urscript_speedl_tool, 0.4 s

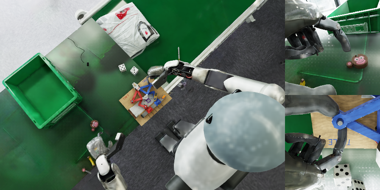R 49 1193 292, -24 77 -58, -92 0 38, 19, tips 90 103 104, 39 136 132, 15 103 70, -4 109 76, -20 105 68. L -213 1088 -49, 1 97 25, 66 18 -73, 55, tips 98 -97 97, 41 -161 135, 15 -102 70, -3 -112 70, -17 -107 70. Camera 1236, -1 98 18, 100 1 0

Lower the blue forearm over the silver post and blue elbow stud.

speedl(in_tool([0.000, -0.001, -0.001, 0.00, 0.01, -0.01]), a=5) # right
rq_move(157) # right
set_thumb([0.004, -0.009, 0.001]) # right
set_index([0.000, 0.018, 0.006]) # right
set_middle([0.000, 0.000, 0.000]) # right
set_ring([0.000, 0.000, 0.000]) # right
set_little([0.000, 0.000, 0.000]) # right
speedl(in_tool([0.000, 0.000, 0.000, 0.00, 0.00, 0.00]), a=5) # left
rq_move(82) # left
set_thumb([0.000, 0.000, 0.000]) # left
set_index([0.000, 0.000, 0.000]) # left
set_middle([0.000, 0.000, 0.000]) # left
set_ring([0.000, 0.000, 0.000]) # left
set_little([0.000, 0.000, 0.000]) # left
